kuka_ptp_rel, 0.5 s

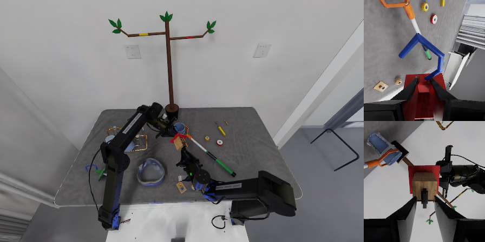R joints 66 75 22 58 47 -141, 262 -56 231, 95 32 0, -23 69 69, 27. L joints -25 125 129 -75 47 -38, 375 -14 227, -14 -75 -65, 16 -66 73, 17. Camera -125 -22 880, 68 -3 -73, -4 -100 1

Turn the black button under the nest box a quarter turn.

R: PTP_REL {A1 -0.87, A2 0.70, A3 1.03, A4 -0.70, A5 -0.67, A6 0.39}
R: GRIP(0.0)
L: GRIP(0.0)
